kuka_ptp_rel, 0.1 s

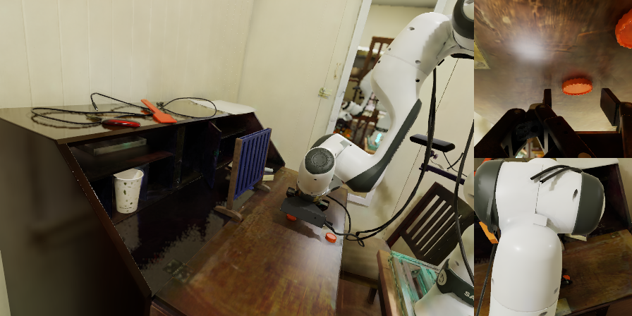R joints -49 16 25 -147 -99 135 157, 374 -274 11, 4 -70 -71, 100 0 5, 53. Camera 344 588 430, 33 -89 -33, -90 -39 16

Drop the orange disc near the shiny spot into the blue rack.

GRIP(52.6)
